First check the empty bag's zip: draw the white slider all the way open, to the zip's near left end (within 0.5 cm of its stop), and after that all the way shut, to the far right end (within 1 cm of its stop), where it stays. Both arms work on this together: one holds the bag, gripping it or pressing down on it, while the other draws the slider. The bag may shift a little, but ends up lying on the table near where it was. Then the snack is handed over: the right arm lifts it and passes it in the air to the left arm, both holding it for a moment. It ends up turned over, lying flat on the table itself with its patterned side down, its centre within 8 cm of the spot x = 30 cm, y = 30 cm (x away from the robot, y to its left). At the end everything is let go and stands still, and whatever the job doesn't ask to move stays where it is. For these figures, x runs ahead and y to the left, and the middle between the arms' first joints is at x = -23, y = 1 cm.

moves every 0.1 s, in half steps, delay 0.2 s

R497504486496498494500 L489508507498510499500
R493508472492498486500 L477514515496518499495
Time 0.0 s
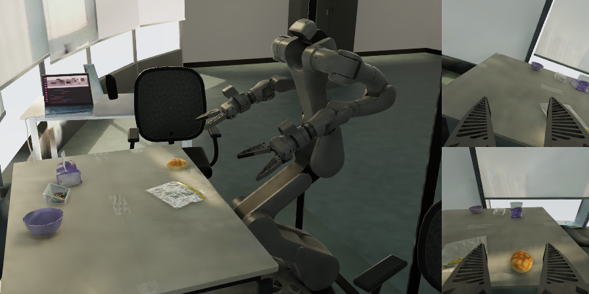C520 R474658760413539469467502594119e632614794 L520659635414539466453471584119e665613707

R487508453486496480491 L463522527494528498486e514536409
R482508444481496476492 L454526532492536499488e514540386
R480504439481496476491e389626455 L452528533490538498487
R478500437480494478495e363622439 L451526535492538499491
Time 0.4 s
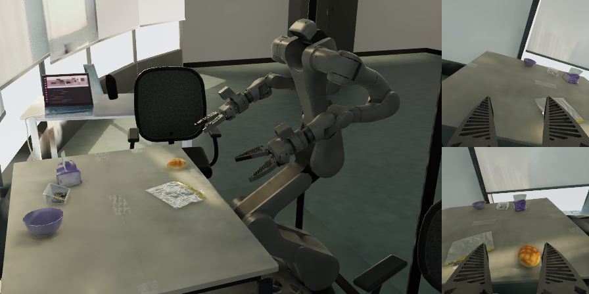C520 R474663753421549464466515593110e622626790 L515663639410539479468475592104e666619696

R476500438482494479491 L452526533492538499487
R477502436479496482494 L452528532491538497491
R482498462488498485500e384558562 L470514519494524498500
R486506469492496480495e370554582 L470512519494524500491
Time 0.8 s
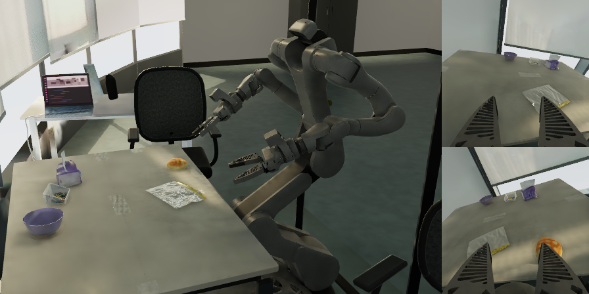C520 R471664740430555453467533588099e601645782 L506670646409541501493481598085e663626677

R486512457489494471495e353550570 L463524527492532499491
R482518444483494464492e347542576 L454528526490536498486
R478520437479494458494e348524619 L452524527490536498491
R479526435479494454491e354506638 L452524527490538498486
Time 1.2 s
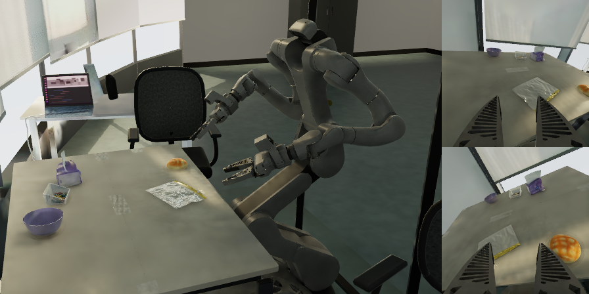C520 R469666732437558449469542585090e585651790 L499675651411542518512485598069e656630661

R482538438479494452494e365492625 L452524525490538498491
R481544448484496458491e391486584 L453524523490536498486
R477532458488500470493 L453522523489536500491
R490524447486500474489 L452522521489538500487
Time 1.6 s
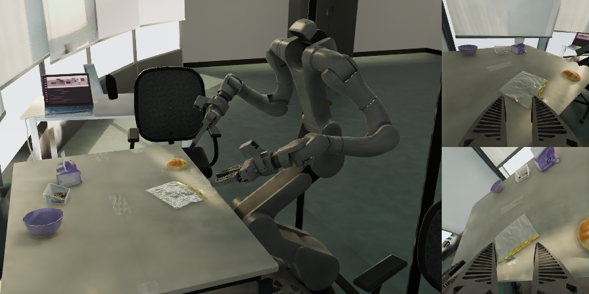C520 R467671718457564436480562576078e566653805 L491681658419545538537489592049e642632643

R495524443484500473493e454494511 L453522519487538500491
R502528443484504473488e468492518 L450518516487536500486
R506534449486506474491 L450516516489534500491
R506520466489504483500 L463504501493520502500
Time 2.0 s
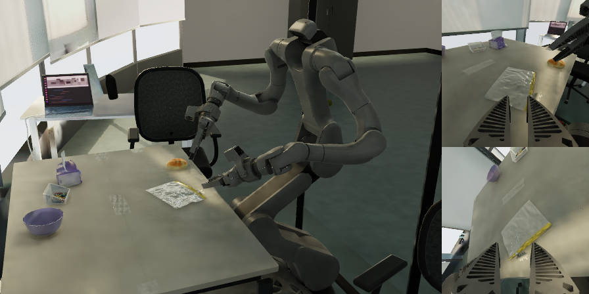C520 R468677707469564430493572569061e557652808 L483688665433550555561494579029e625632629

R515522469492506486490e505496515 L467502498493518502491
R533534461493508485489e518494521 L469516514494526500491
R529538474497510486500 L467508509493522502500
R529536479498510489491 L464504504493520502493
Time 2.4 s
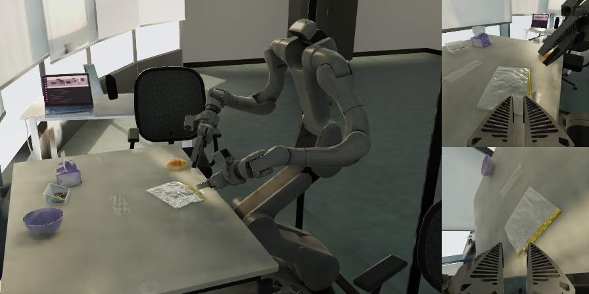C520 R472683698474563426505577564045e557652808 L477692668444553564574496567015e609630623

R534532478497510490490e530498511 L471508509494520500493e430476476
R533528480497508490500e522494521 L470502506495516502500e436472477
R522526491500508494500 L474498497495512502500
R513516494501506498500 L480498497497508501500
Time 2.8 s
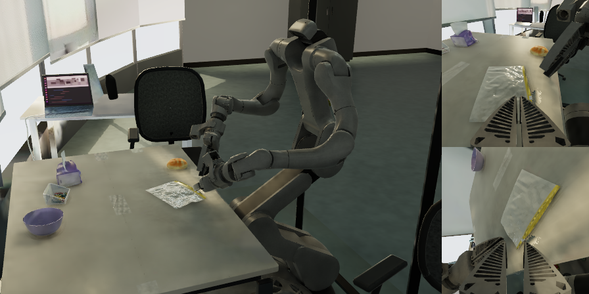C520 R479689693475563427515577562035e562652809 L472695671454555569582498557006e596628619

R514510492499504497494e505494515 L485498501497508501494
R512510491499504497494e498492518 L489502507497508501494e468480488
R510512497499504497500 L490500505497508501500e469476486
R508508496 L486496491
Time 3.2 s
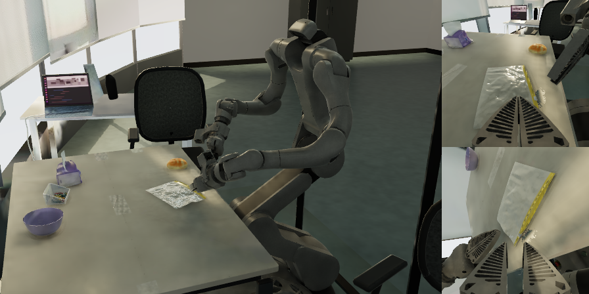C520 R481692692473564428519577561030e564651811 L470696673458556572586498551000e589626618

R508508496501502498500 L489496496499504502500
R508508496e493494512 L494502504500506500500
R508508496501502498500e491492518 L494500504e476482491
R503506499501504498500 L492500504498506499500e476478489
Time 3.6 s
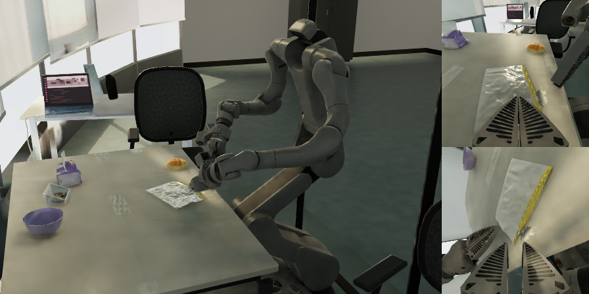C520 R484694691474564428521577560030e565650812 L468696672460557572587499549000e585623616

L489496490
L493492495
Re492496510
Re492496510
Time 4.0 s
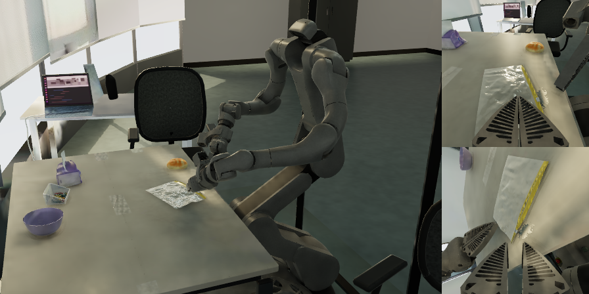C520 R484695690473564428522577560030e564650814 L467696672462558572588499547000e582621616

hold
hold
hold
hold
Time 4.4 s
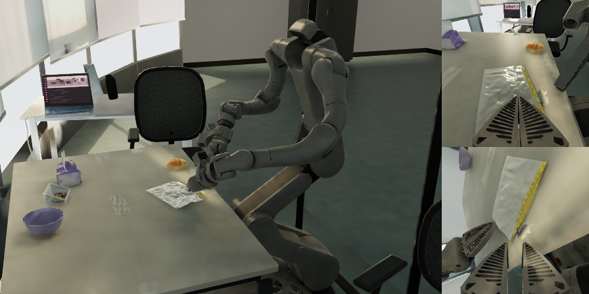C520 R484696691473565429522576561030e564649815 L467696673462558572588499547000e581621616

hold
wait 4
L497504503
L494508504
L493508506
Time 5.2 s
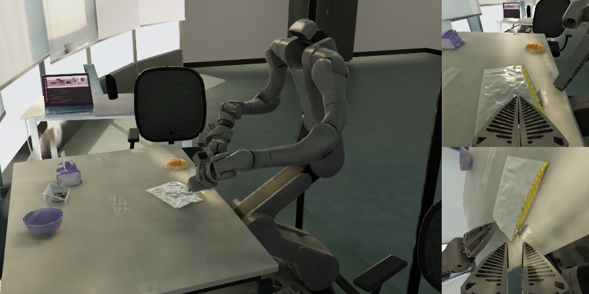C520 R484695691473564428522577560030e564649815 L467697673462558572588499547000e581621616

L494506504
L492506505e491488495
L492506505e489486494
L485502495
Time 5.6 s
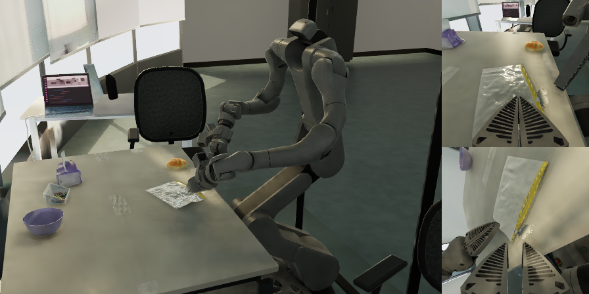C520 R484695691473564428522577560030e564649815 L468699676464558573589498545000e580621616

L488502498
L491506501
L490508503
L490510503
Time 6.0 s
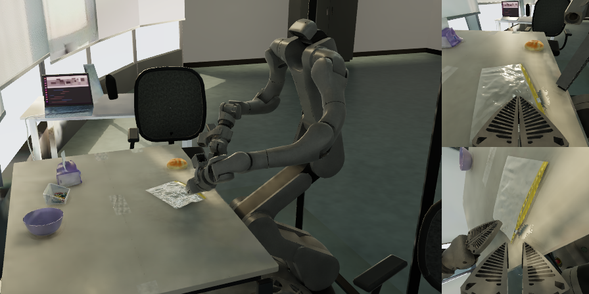C520 R484695691473564428522577560030e564649815 L466700675463558573589499546000e578620616

L493508502e492492497
L494510500e493490495
L491504490
L492504493
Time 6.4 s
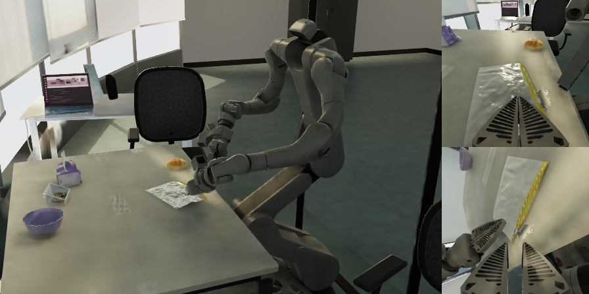C520 R484695691473564428522577560030e564649815 L466702676463558573589499546000e577620616

L495506496
L496508499
L496508501
L496508501
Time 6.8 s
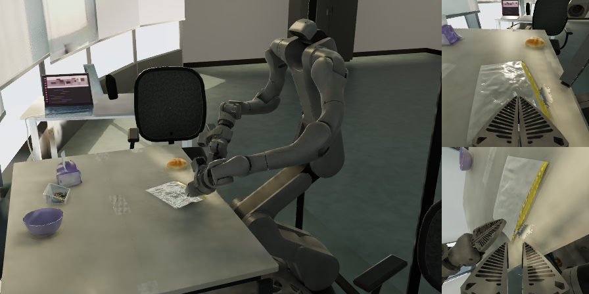C520 R484695691473564428522577560030e564649815 L466703675463558573589499546000e576619616

L496510501
L496512499e492492497
L500500500
L500500500500500500500
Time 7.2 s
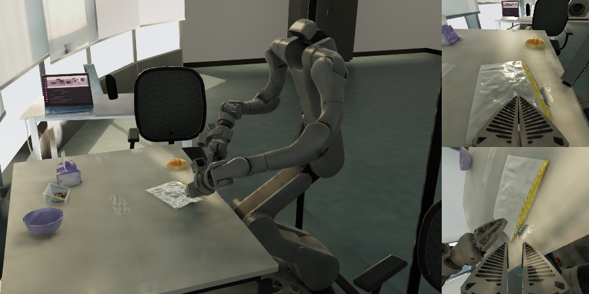C520 R484695691473564428522577560030e564649815 L465704677463557573589500546000e576620617

L499504502
L499504502
L500508500
L501512498
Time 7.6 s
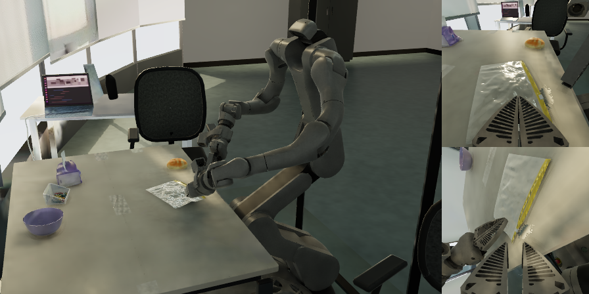C520 R484695691473564428522577560030e564649815 L465704676463557573589500546000e575619616

L503516499
L503520497
L504522495
L506524496
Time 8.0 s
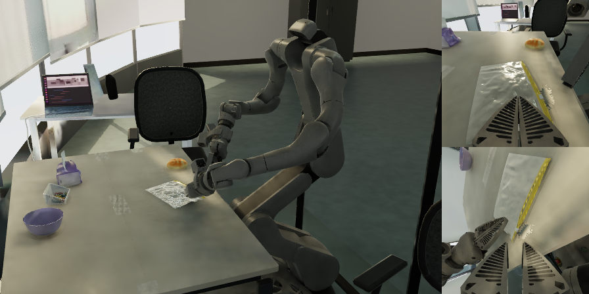C520 R484695691473564428522577560030e564649815 L465704677462556574589501545000e574619617

L506522496
L508522495
L508522495
L508522495
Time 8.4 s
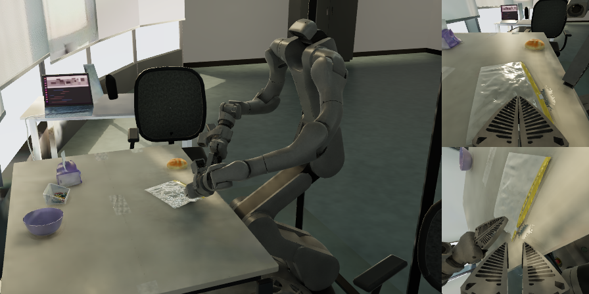C520 R484695691473564428522577560030e563650814 L464704677462555574589501545000e574619617

L508522495
L508522495
L508522495
L508522495
R484508492 L508522495
R469516486 L508522495
R459518485 L508522495
R459516485498500499500 L508522495
R469512486e469502493 L508522495
R480512486e474500497 L508522495
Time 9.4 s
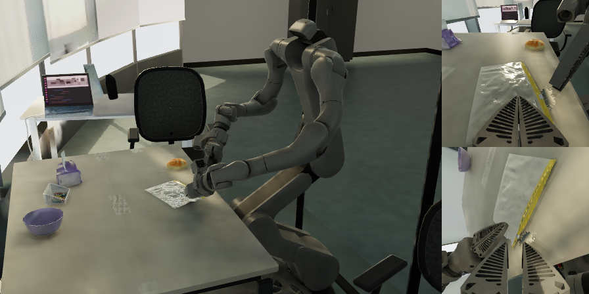C520 R477698688473564428523577560030e558651812 L464704677462555574589501545000e574619617

R480510491 L508522495
R482508491 L508522495
R493506489 L508522495
R503504486 L508522495
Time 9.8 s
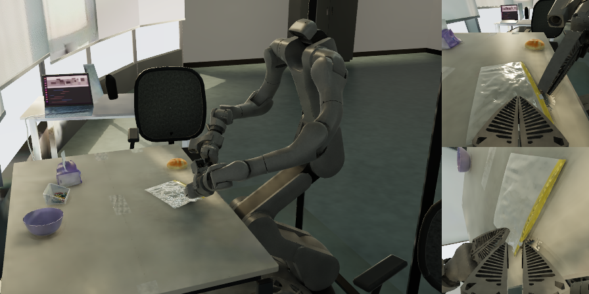C520 R474700685473564428523577560030e554651810 L464704677462555574589501545000e574619617

R505504487 L508522495
R505504487e496500501 L508522495
R507504488e495498502 L508522495
R503502491 L508522495
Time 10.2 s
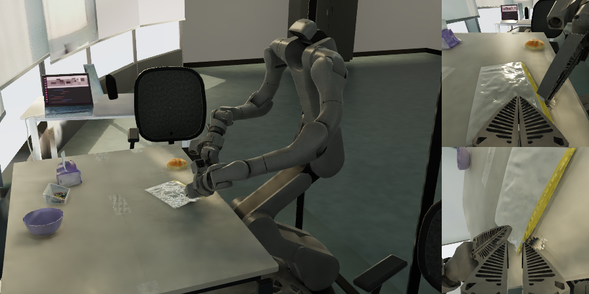C520 R477700681474563427523577559030e554652808 L464704677462555574589501545000e574619617

R504502489 L508522495
R505502487 L508522495
R505502487 L508522495
R504502489 L508522495
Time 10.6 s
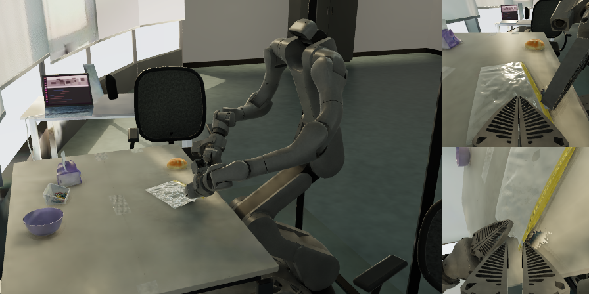C520 R479701678474564427523577559030e554652807 L464704677462555574589501545000e574619617

R504500489e496500501 L508522495
R504500489e493498502 L508522495
R498500493 L508522495
R500500494 L508522495
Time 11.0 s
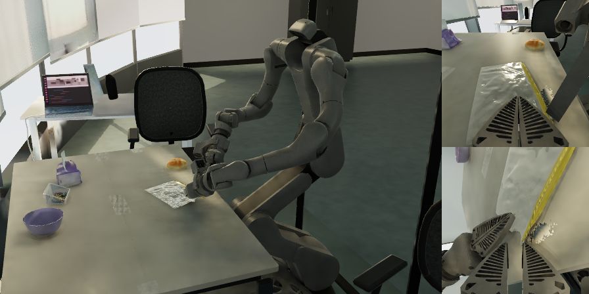C520 R481701675474564428523577559030e554652806 L464704677462555574589501545000e574619617

R503500499 L510522495
R504498506 L510522497
R512494513 L510522497
R514492520e502490530 L510522497
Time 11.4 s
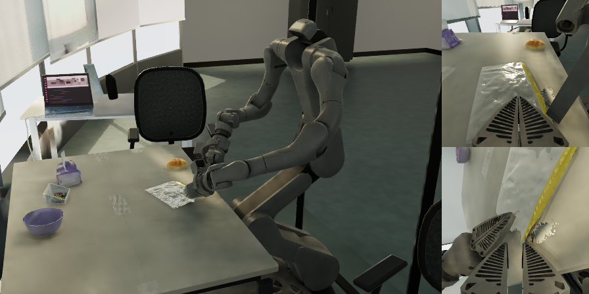C520 R482700675473564428523577559030e554652807 L464704676462555574589501545000e574619617

R509498516e497490526 L510522497
R516492521 L510522497
R524482528 L510522497
R518490521 L510522497
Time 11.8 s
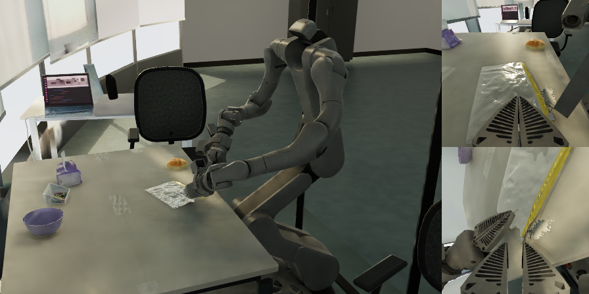C520 R484698678473563427522577559030e555651811 L464704676462555574589501545000e574619617

R509504510 L510522497
R501506504 L510522497
R501504504 L510522497
R501504504 L510522497
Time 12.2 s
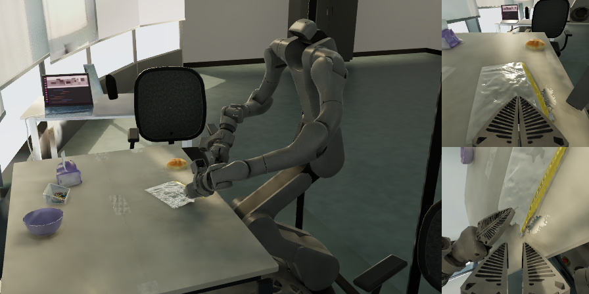C520 R486696680473563427522577559030e556650813 L464704676462555574589501545000e574619617

R501504504 L510522497
L510522497
L510522497
L510522497
L510522495
R500506487 L510522495
R500512472500502500500 L510522497
R495514466 L510522497
R493512466499504502500 L510522497
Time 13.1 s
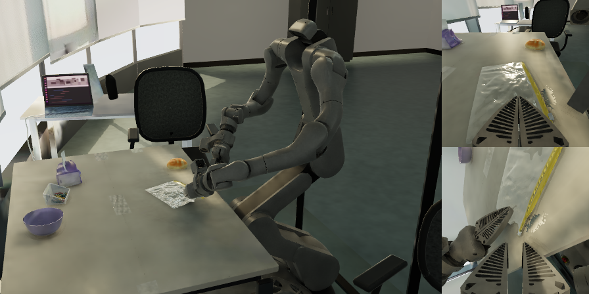C520 R487698678474564428523577559030e556650812 L464704676462555574589501545000e574619617

R490512469 L510522497
R489510471 L510522495
R482504479e480504484 L510522495
R480500484e476500491 L510522497
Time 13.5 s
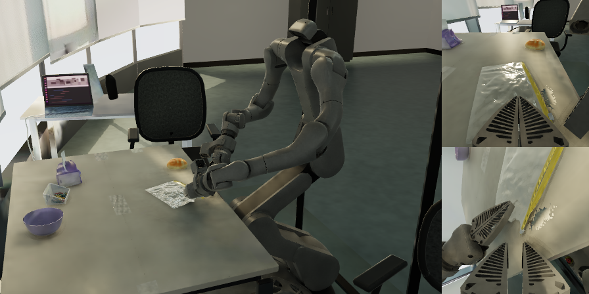C520 R487701672473564428525577559030e556652806 L464704676462555574589501545000e574619617

R478500496 L510522497
R482502502 L510522495
R485502505 L510522495
R485500507 L510522497
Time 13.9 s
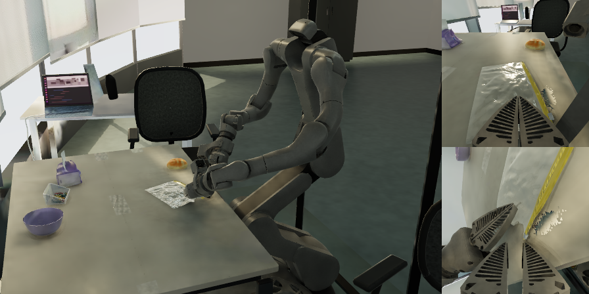C520 R484702671472564428525577559030e553652805 L464704676462555574589501545000e574619617

R486500510 L510522497
R484500513 L510522495
R484500515e483492517 L510522495
R483500517e482490519 L510522497
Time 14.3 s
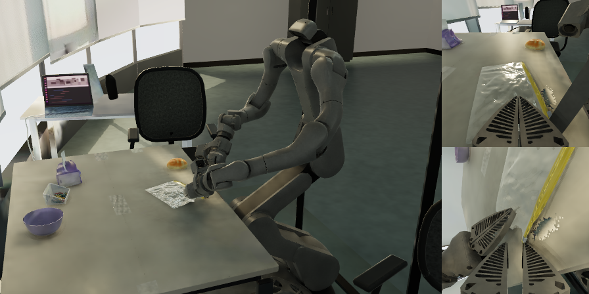C520 R482702673472564428524577559030e552652807 L464704676462555574589501545000e574619617

R480500518 L510522497
R481498517 L510522495
R481498517 L510522495
R484498515 L510522497
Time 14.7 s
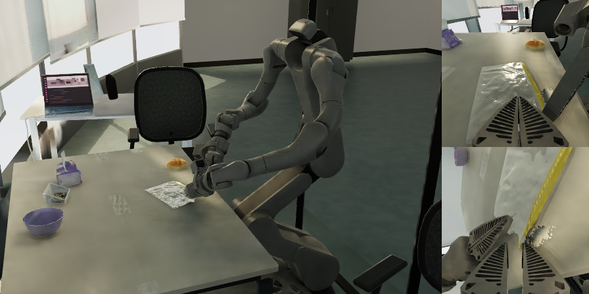C520 R479702676472564428525577559030e550650810 L464704676462555574589501545000e574619617

R483498517 L510522497
R481498517 L510522495
R481500517 L510522495
R480500518 L510522495
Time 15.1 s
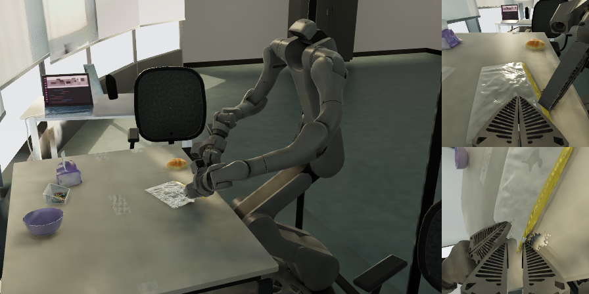C520 R476702680472564428524577559030e548649812 L464704676462555574589501545000e574619617

R480500518 L510522495
R481500517 L510522497
R481500517 L510522497
R481500517 L510522495
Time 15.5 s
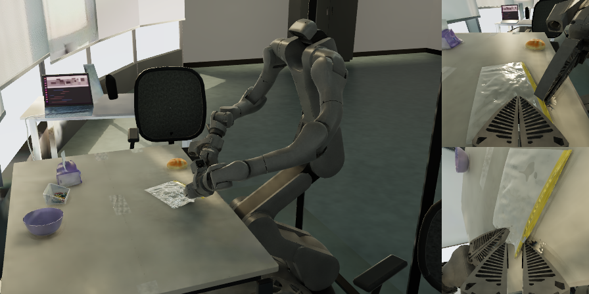C520 R473702683472564428524577559030e547648814 L464704676462555574589501545000e574619617

R483500517 L510522495
R483500517 L510522495
R483500517 L510522495
R483500517 L510522495
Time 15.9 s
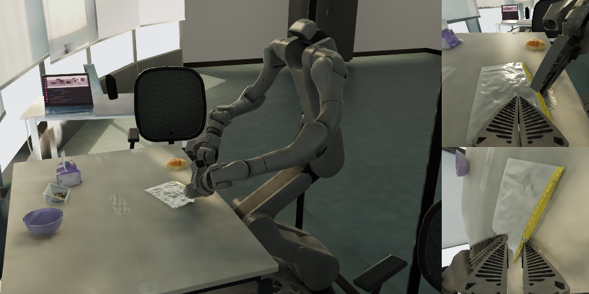C520 R470702686472564428524577559030e546647816 L464704676462555574589501545000e574619617

R483500517 L510522495
R483500517 L510522495
R483502517502504501500 L510522495
R481502517502506501500 L510522495
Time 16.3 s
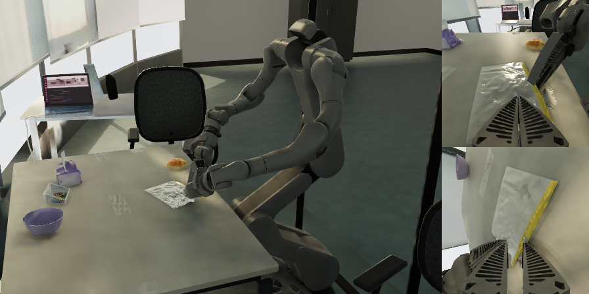C520 R467702690472564428524577559030e545645818 L464704676462555574589501545000e574619617

R480500518500510500500 L510522495
R480498518499512502500 L510522495
R482500519499514502500 L510522495
R482500519502514501500 L510522495
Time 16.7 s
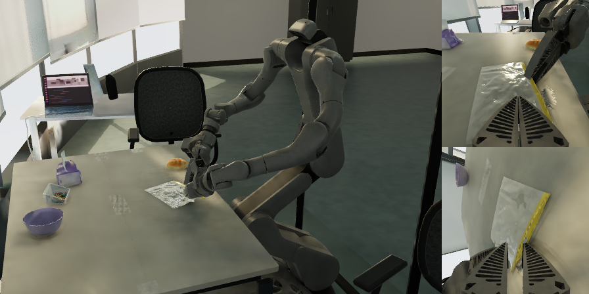C520 R464702693468564430528577557030e546645819 L464704676462555574589501545000e574619617

R480500518502512501500 L510522495
R479498518499512502500 L510522495
R479498518499514502500 L510522495
R480498518499514502500 L510522495
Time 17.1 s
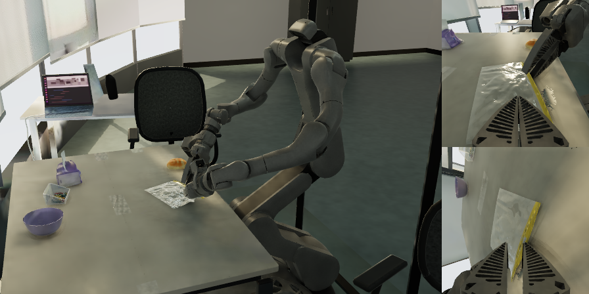C520 R460702697462564434533577555030e549646819 L464704676462555574589501545000e574619617

R480496518501512503500 L510522495
R478496520501512503500 L510522495
R479496518501514503500 L510522495
R478496520501514503500 L512522496
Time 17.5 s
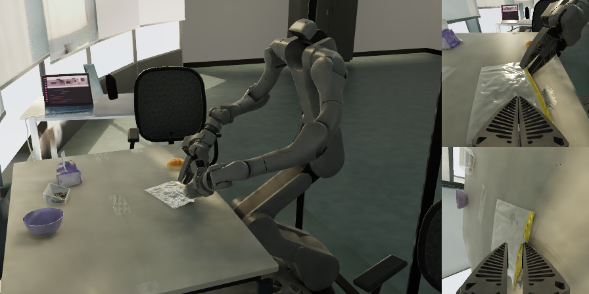C520 R457702700456564437538577552030e552646819 L464704676462555574589501545000e574619617

R479494518499512502500 L512522496
R479494518499510502500 L510522497
R479496518501506503500 L511522498
R480496514 L512522496
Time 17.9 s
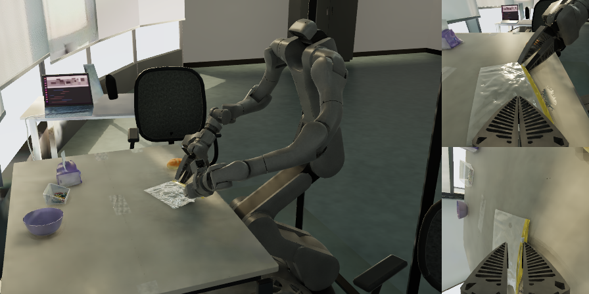C520 R454701704451564441542577548030e554647818 L464704676461555574589501545000e574619617

R483496513 L512522496
R489498507 L511522498
R492500505 L511522498
R489500507500502500500 L512522496
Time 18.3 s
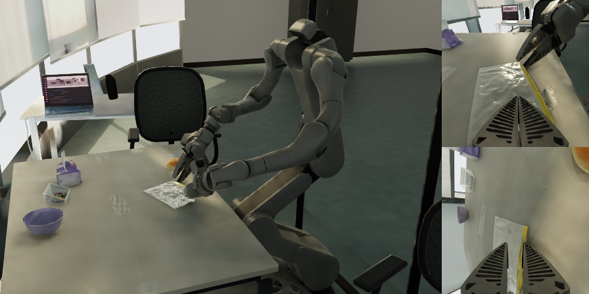C520 R451701706449564442542577548030e554647818 L464704676461555574589501545000e574619617

R486498510 L512522496
R488498510 L511522498
R491500507 L511522498
R495500502 L512522496
